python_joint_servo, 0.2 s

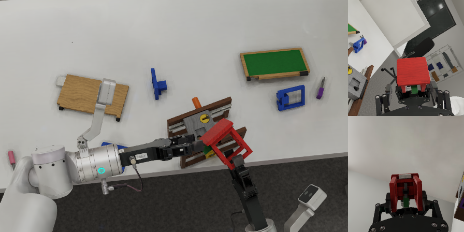R joints 10 19 -58 -71 125 -28 62, 455 -57 183, 83 26 49, 49 9 -87, 54. L joints -39 29 46 -57 -72 41 -58, 492 21 205, 12 -99 -5, -50 -11 86, 70. Camera 193 89 1060, 38 -5 -92, -12 -99 0
right.servo_j([0.167, 0.334, -1.007, -1.231, 2.187, -0.489, 1.080])
right.gripper.move(0.054)
left.servo_j([-0.687, 0.498, 0.810, -0.992, -1.263, 0.722, -1.017])
left.gripper.move(0.070)

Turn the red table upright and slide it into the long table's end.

right.servo_j([0.166, 0.304, -0.996, -1.175, 2.190, -0.462, 1.125])
right.gripper.move(0.012)
